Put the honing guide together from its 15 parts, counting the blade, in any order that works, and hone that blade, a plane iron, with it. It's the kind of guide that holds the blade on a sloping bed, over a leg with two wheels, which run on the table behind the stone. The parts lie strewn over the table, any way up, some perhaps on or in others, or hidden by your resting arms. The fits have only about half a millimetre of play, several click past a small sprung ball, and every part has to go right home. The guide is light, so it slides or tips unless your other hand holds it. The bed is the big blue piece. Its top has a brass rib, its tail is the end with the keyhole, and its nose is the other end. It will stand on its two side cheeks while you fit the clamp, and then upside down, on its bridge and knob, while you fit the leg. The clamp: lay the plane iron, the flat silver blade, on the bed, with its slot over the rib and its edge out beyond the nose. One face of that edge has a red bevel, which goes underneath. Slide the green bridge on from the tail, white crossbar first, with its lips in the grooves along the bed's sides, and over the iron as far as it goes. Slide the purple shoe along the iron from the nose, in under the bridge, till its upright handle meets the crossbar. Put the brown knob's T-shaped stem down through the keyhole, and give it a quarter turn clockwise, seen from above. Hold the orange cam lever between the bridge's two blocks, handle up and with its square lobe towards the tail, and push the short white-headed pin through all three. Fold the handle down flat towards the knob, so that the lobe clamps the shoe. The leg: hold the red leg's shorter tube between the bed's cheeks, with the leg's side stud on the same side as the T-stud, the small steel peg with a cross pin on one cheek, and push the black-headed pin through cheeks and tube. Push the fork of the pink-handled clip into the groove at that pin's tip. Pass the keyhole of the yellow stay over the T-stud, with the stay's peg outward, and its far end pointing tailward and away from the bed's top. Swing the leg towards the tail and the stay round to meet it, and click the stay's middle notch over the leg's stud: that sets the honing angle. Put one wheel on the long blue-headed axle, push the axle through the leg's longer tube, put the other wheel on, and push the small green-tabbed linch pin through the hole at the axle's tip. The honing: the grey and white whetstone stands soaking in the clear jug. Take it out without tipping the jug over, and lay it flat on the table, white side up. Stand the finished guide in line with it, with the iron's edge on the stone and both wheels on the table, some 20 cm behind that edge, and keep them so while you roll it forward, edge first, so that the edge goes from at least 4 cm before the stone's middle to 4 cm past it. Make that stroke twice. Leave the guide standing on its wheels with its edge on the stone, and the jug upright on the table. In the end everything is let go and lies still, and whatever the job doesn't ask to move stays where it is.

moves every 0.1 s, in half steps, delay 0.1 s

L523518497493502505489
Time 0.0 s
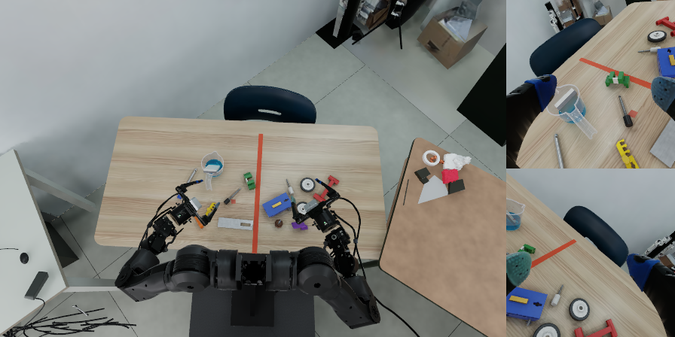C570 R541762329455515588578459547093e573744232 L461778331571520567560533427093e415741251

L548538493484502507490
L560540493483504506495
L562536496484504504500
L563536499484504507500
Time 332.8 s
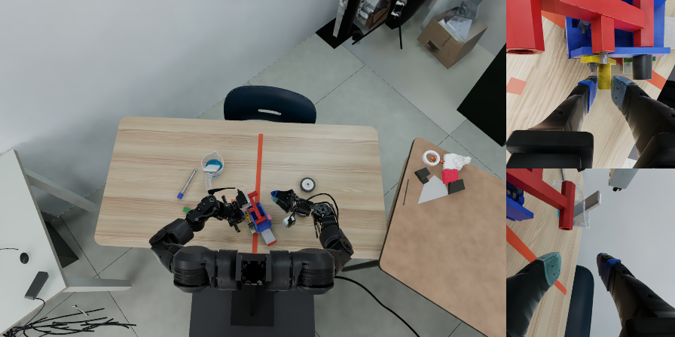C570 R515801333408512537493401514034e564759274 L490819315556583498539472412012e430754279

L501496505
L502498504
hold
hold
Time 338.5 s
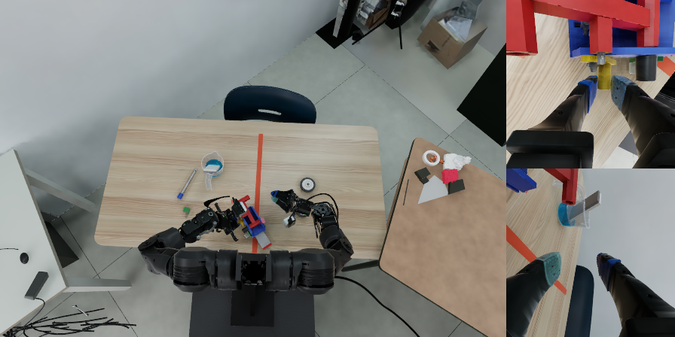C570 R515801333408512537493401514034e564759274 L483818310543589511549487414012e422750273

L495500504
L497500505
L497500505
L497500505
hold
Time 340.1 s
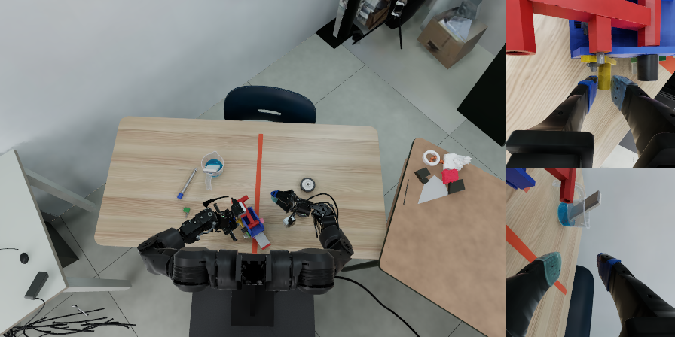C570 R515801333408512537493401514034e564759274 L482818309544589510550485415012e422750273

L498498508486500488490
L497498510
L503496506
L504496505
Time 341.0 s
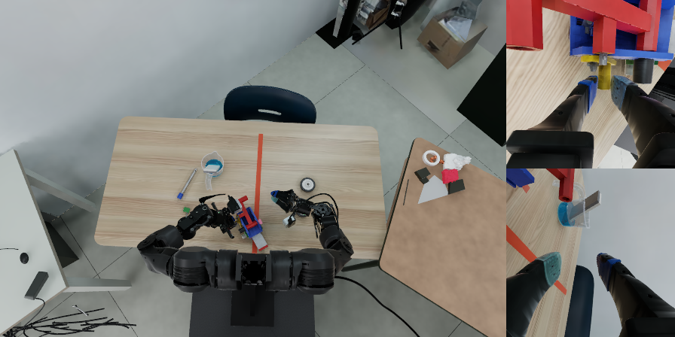C570 R515801333408512537493401514034e564759274 L481819310549587503549476416012e422750274

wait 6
L496500495
L491500492
L487502490500502500490
L484504491
L483502493
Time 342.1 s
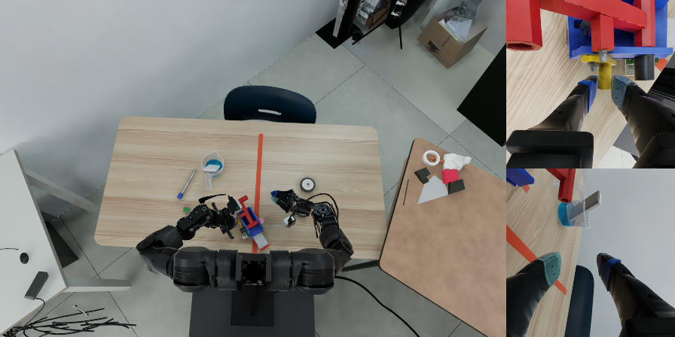C570 R515801333408512537493401514034e564759274 L481818309550587503548475416012e422749273

L483500490500502500490
L484500491
L483502490
L481500489499502502490
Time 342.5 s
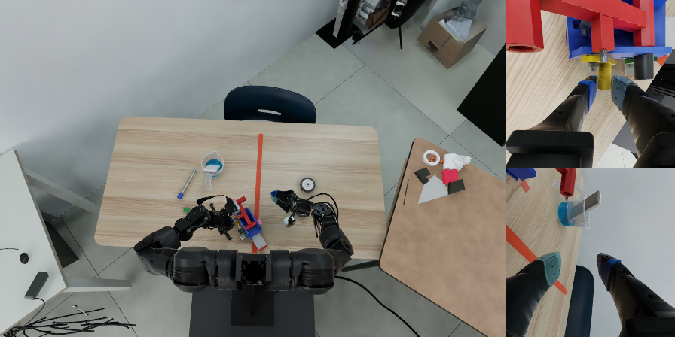C570 R515801333408512537493401514034e564759274 L479818308550586503548475416012e420748273

L483500490
L488502493
L493502496
L495502497
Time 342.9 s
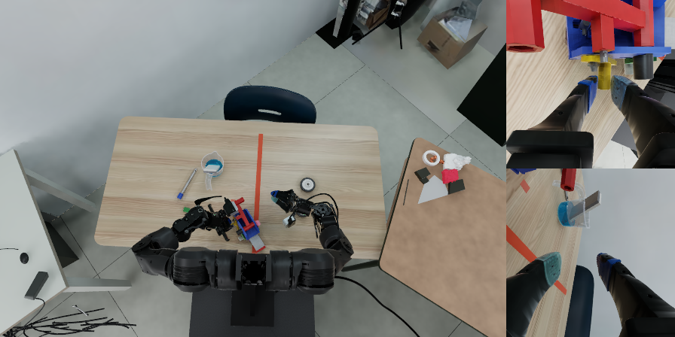C570 R515801333408512537493401514034e564759274 L477817307550587503547475415012e419747272

L495502497
L495502497
L495502497
L497502498
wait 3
L512472519500492488490
L524442539500484479490
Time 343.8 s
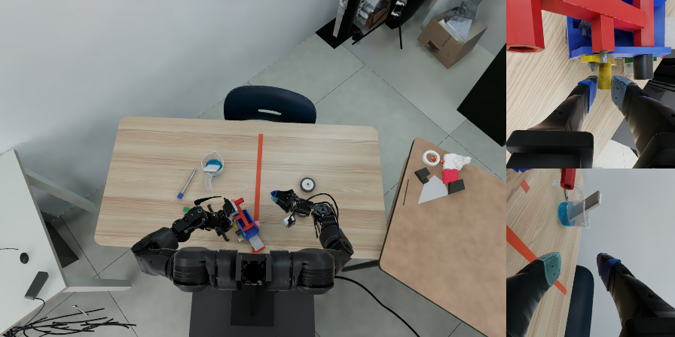C570 R515801333408512537493401514034e564759274 L477817307551586502547474416012e419747272

L530422556502478473490
L531416566504476472490
L531414566504476472490
L532414560503480471490
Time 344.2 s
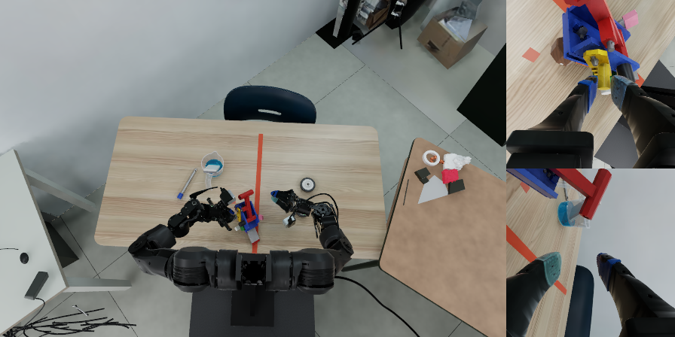C570 R515801333408512537493401514034e564759274 L482804316563577509555465424012e418745272

L534412561504480470490
L535408564504478470490
L527436541506486478490
L515468518506496490490
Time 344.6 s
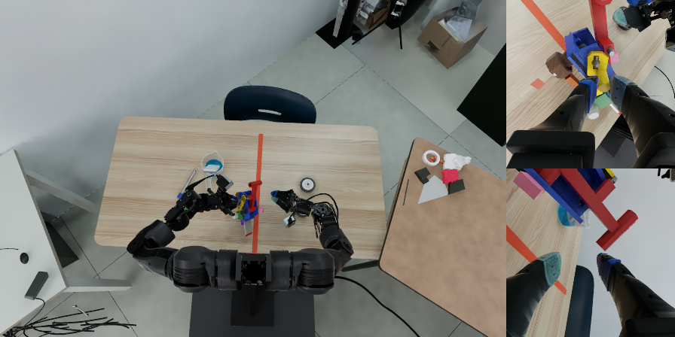C570 R515801333408512537493401514034e564759274 L486790326573566519558455432011e418744274

L510488503
L509490505
L509488505
L510488503
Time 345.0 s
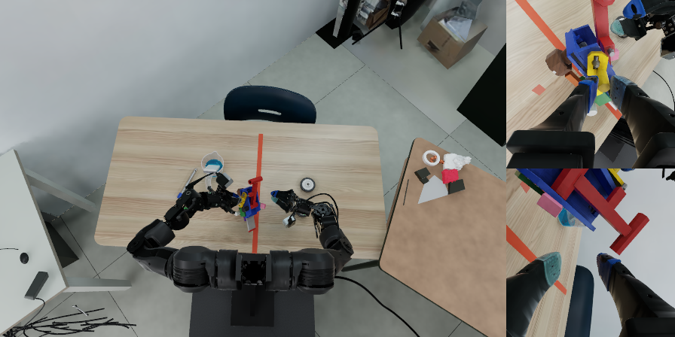C570 R515801333408512537493401514034e564759274 L486789327573565520558455432011e418744274

L510490503
L507492504
L504494505
L502496504
hold
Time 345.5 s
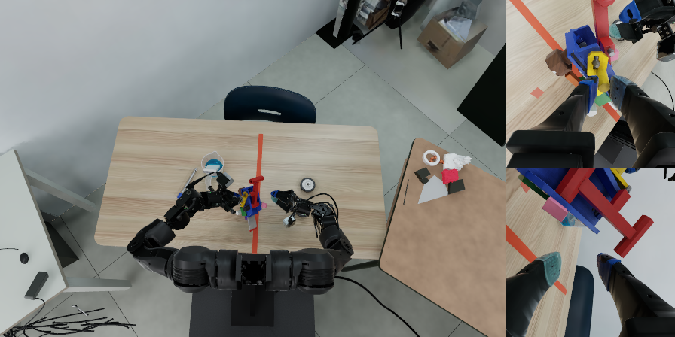C570 R515801333408512537493401514034e565759274 L487788327574564521558455432011e418744274

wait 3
R496494495490508506493
R490486490475516511493
R485484482470518513500
R486484480470518513500
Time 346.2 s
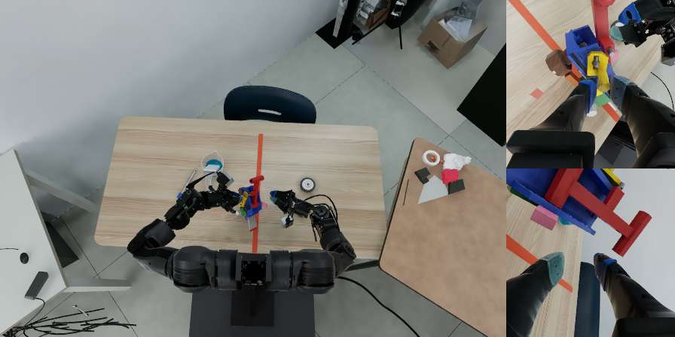C570 R514800333411512543499403525028e567759270 L488788327575563521558455432011e418744275

R486482480471518514500
R486482480471518514500
R486482480470518513500
R486482480469518514500
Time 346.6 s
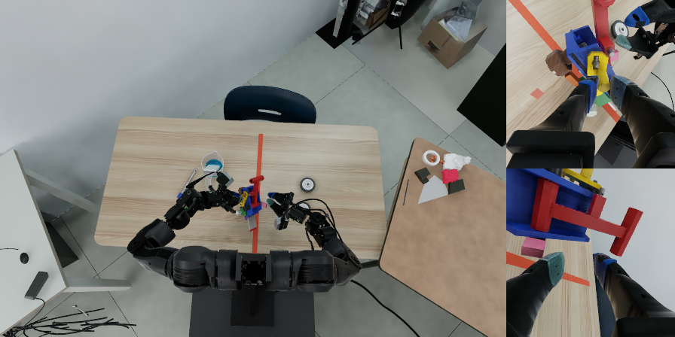C570 R511796330416514553513411544028e570757262 L488788327575563521558455432011e418744275

R485482482469518514500
R485484482470518513500
R485482482471518514500
R485482482471518514500
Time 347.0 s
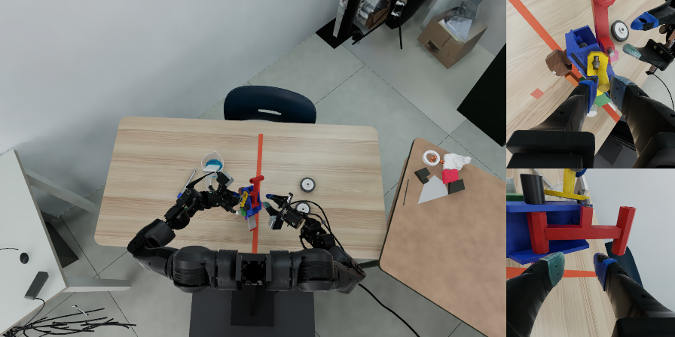C570 R509793327423519561528425559028e571756256 L487788327575563521558455432011e418744275

R484480484471518514500
R484480484469518514500
R484480484469520514500
R484480484471520514500
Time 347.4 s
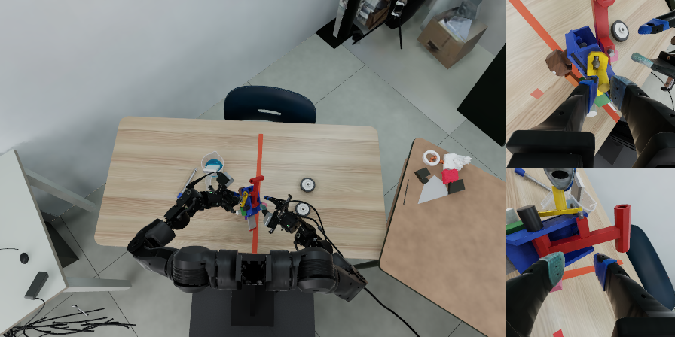C570 R507790325430527566543442569028e571755251 L487788327575563521558455432011e418744275

R482480483472518516500
R482480483470518515500
R483480486470518515500
R481476485472518516500
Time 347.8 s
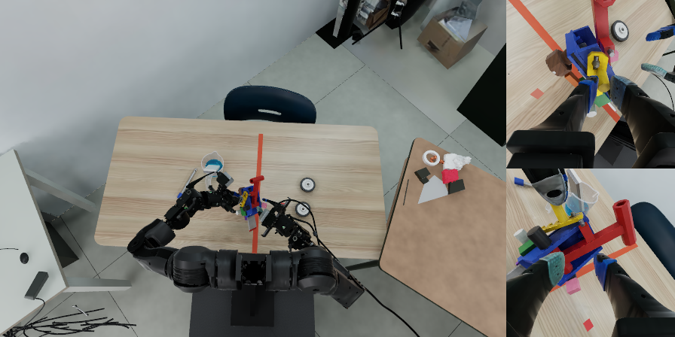C570 R504787322437536569558462572028e569756246 L487788327575563521558455432011e418744275

R489484491483512509500
R492490498495504504500
hold
hold
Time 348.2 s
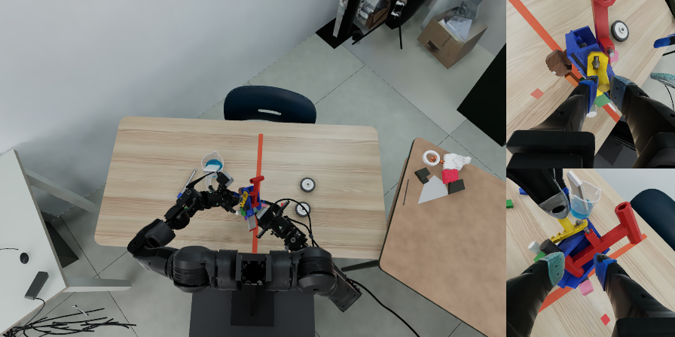C570 R502785320440540569564472572028e567757244 L487788327575563521558455432011e418744275

hold
R497502505
R494504510
R490504513
R489504512
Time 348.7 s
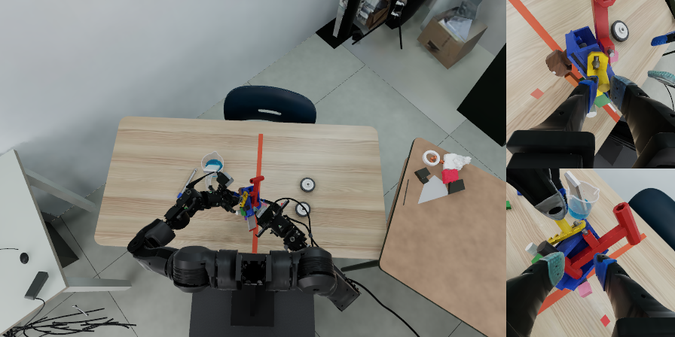C570 R502785322440539570565472571028e566757245 L487788327575563521558455432011e418744275

R488504509
R490504510502498501500
R489504512
R489506512
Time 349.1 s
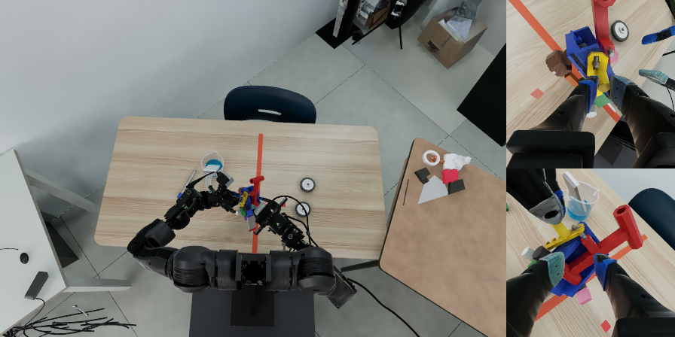C570 R500786324440539570565473571028e564759246 L487788327575563521558455432011e418744275

R487504511
R487504511
R487504511
R489504512503498499500
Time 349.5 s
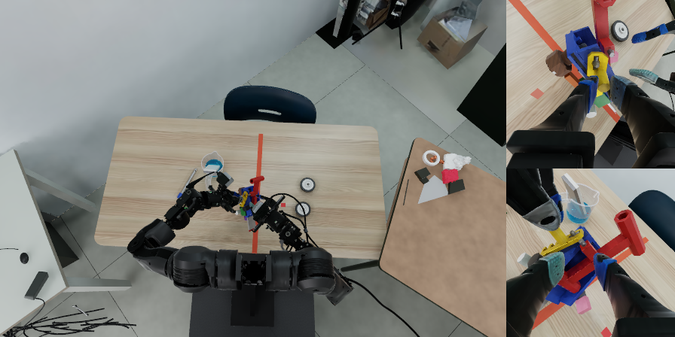C570 R498787326440538570565473571028e563761248 L487788327575563521558455432011e418744275

R489504512
R489504512
R489504512
R487504511
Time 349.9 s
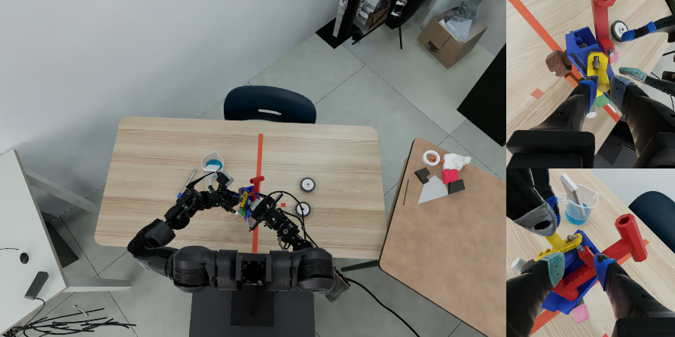C570 R497788328440538570565472571028e561762250 L487788327575563521558455432011e418744275

R492502507
R495500501
hold
hold
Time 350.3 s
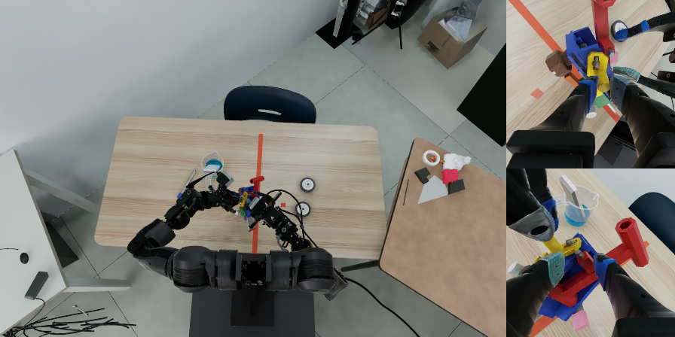C570 R496788329440538570565472571028e560763252 L487788327575563521558455432011e418744275

R498500499502498501473
R498500499502498501473
R498502499500500500487
hold
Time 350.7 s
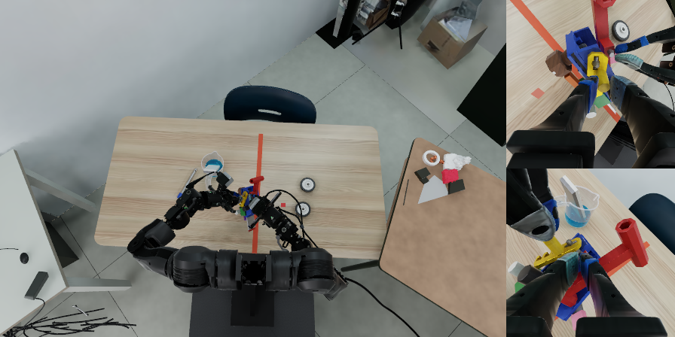C570 R495788329439538570564472571000e560763252 L487788327574564521558455432011e418744275

hold
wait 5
R516496493497498501527 L503504502497498501490
R529494486496498500527 L508508507495498501490
R535494488496498500518 L507512508495498501490
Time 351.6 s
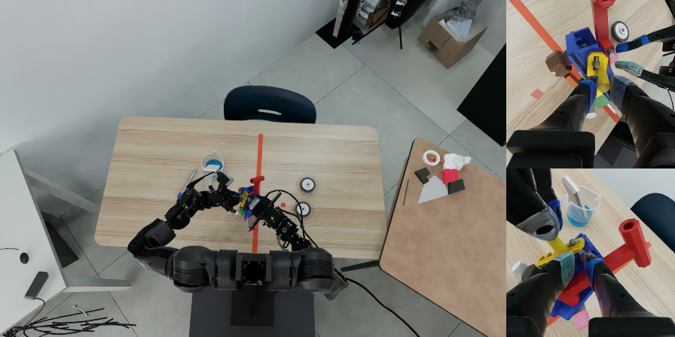C570 R496788329438538569564473572017e561762251 L488788328575563521558454433011e418744275

R528496488 L502514508495496504490
R524496491 L500512507495496504490
R519496490497498501500 L500512504e515520497
R517496491 L500512504496498502490e516522493
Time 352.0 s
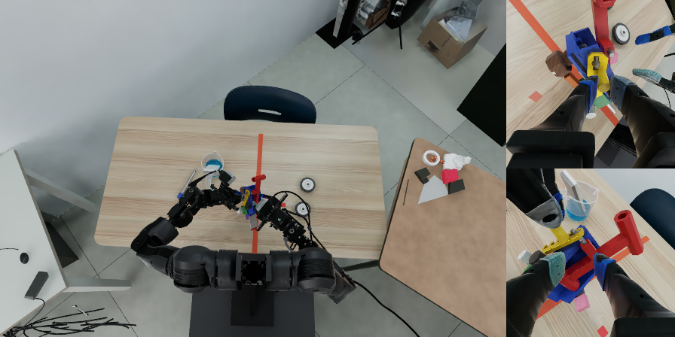C570 R501787327438539568563474573026e565760249 L489789329574564521559453434011e420746276

R517496494 L502514501495496501490
R516496493497498501500 L503516495492498502490
R513496494 L498514499494498503490
R509496496 L497510501
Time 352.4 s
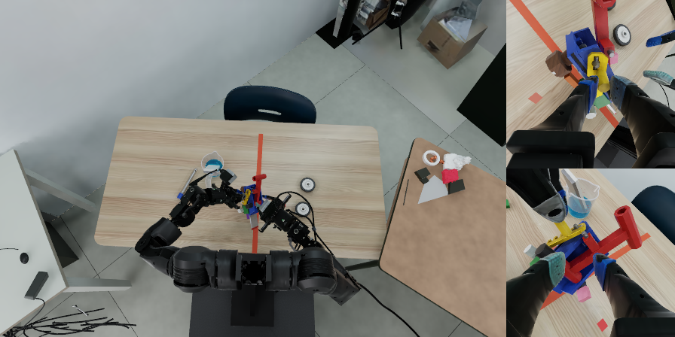C570 R504787325437540566563476574026e567758248 L490790330574565520560452436011e422749276

R504498498 L497508501e506508497
L496506500e505508496
L497508498
L497510494
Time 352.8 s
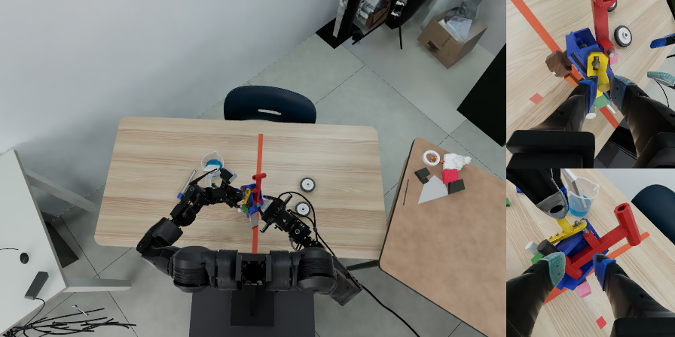C570 R505787325437541566563476574026e568757248 L490789331573565521560452436011e423750276

L498508496
L497506498
L498504499
hold
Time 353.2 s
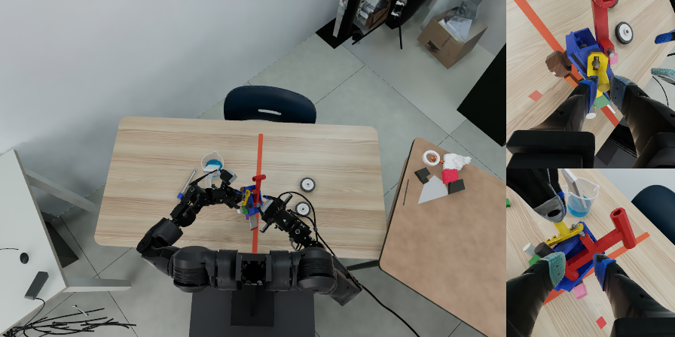C570 R505787325437540566563476574026e568757248 L490791330573566520561452437011e423750276

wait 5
R497504505
R494506510
R493506512
R489504512
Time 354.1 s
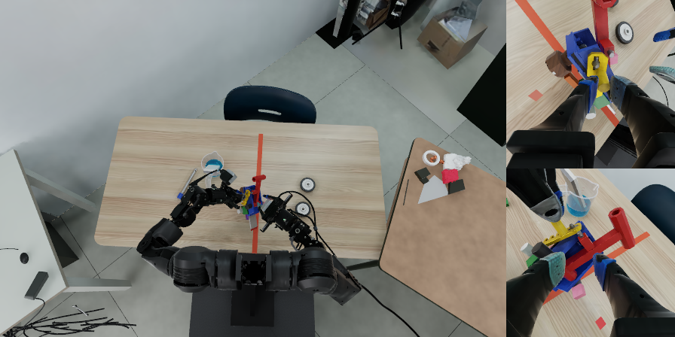C570 R505787326437540566563476574026e568758249 L490791330573566520561452437011e423750276

R489506512
R488506514
R488508514
R489506512
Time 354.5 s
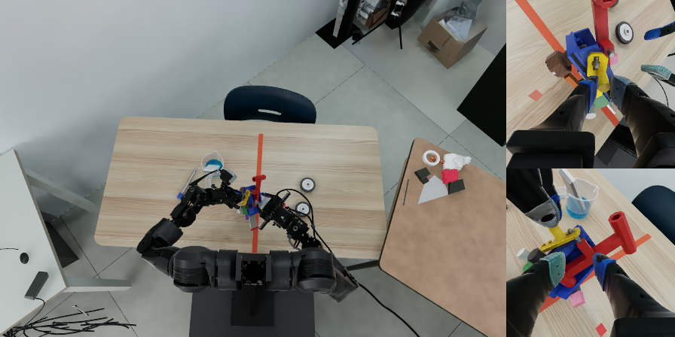C570 R503788328437540566563477574026e566759251 L490791330573566520561452437011e423750276

R489506512
R490506513
R488506514
R488506514
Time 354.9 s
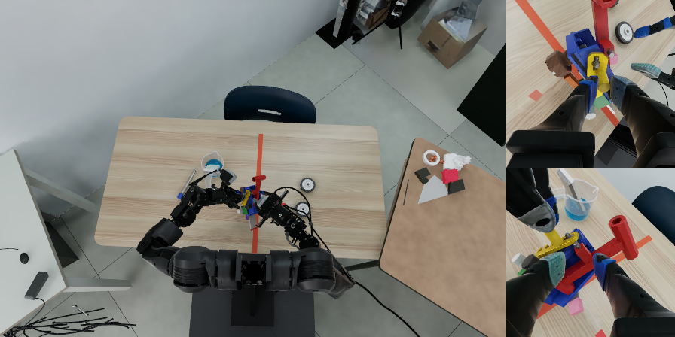C570 R501789330437540566563477574026e564761253 L490791330573566520561452437011e423750276

R489506512
R490508513
R490508513
R489504512
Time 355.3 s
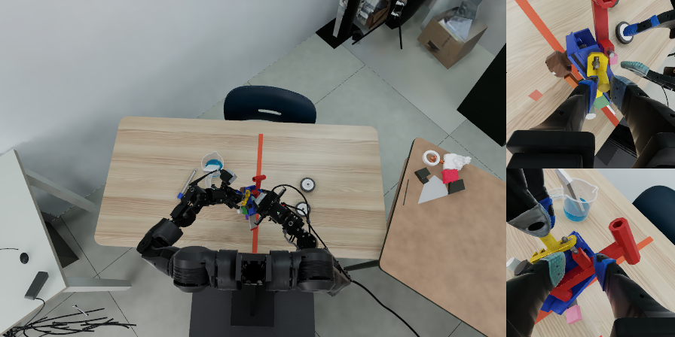C570 R500791332437540566563477574026e562762254 L490791330573566520561452437011e423750276

R492502507
R495500501
hold
hold
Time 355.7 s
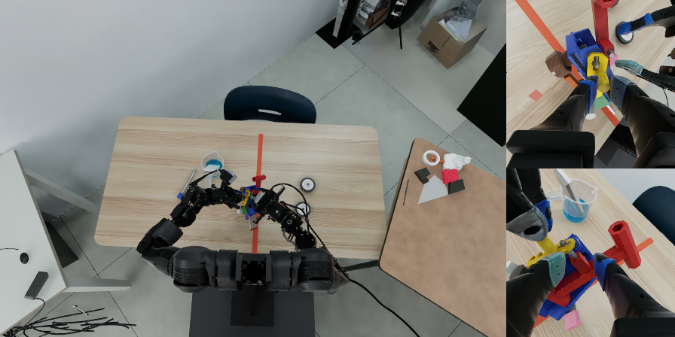C570 R499791333437540566563477574026e561763256 L490791330573566520561452437011e423750276

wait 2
R497500501501500498474
R499500502500500500474
R499500502500500500488
hold
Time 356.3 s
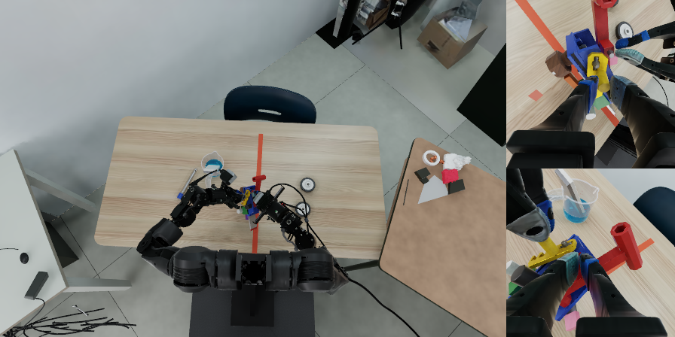C570 R498791333437540566562476574000e561763256 L490791330573566520561452437011e423750275

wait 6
R504500486498496499527 L490508497498496499490
R507500476496494500527 L482514494497494498490
R509502473496492500518 L477518491496494500490
R508504474497494498500 L476518493495494501490
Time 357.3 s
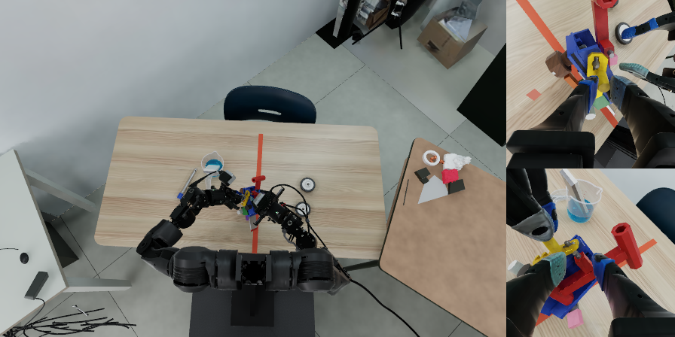C570 R498791331435541564560477576025e562762255 L489792329573565521561450439011e423750274

R509502480497496498500 L481514493496494500490e501508482
R506502482497496498500 L484512495e504510481
R507502483 L488516493496496500490
R507502483497496498500 L493516489496496500490
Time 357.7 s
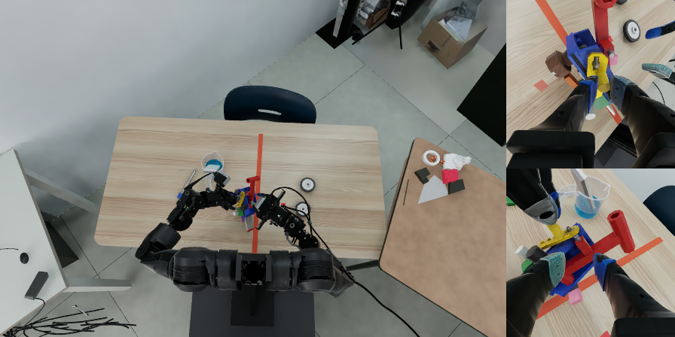C570 R499791327433543561558478579026e565761253 L485794329572566522564450442011e422751271

R506502485 L491510492
R507500492 L492506498
R505500496 L494502499
R504500498 L496500500
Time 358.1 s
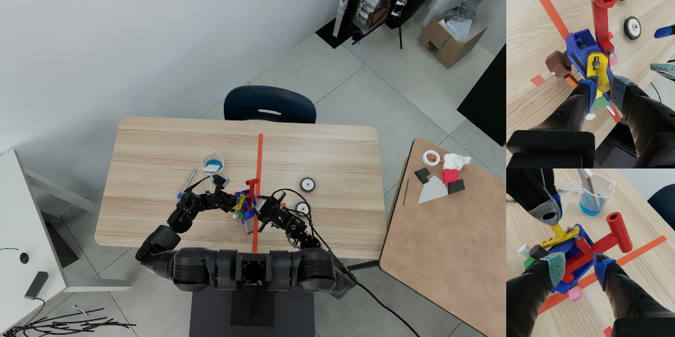C570 R500791325432544559556478580026e566760252 L484796328572566522565448444011e422751270

L496500500
hold
hold
hold
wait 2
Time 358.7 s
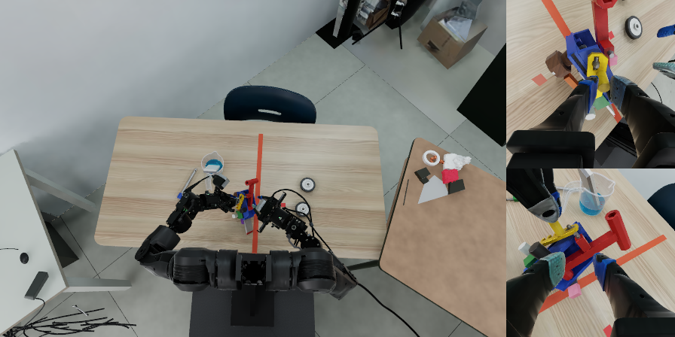C570 R500791325433544559556478580026e566760252 L484796328572566522565449444011e422751270

hold
R495502504
R492506507
R489508507
R486506508
R485506510499498502500
R485508510
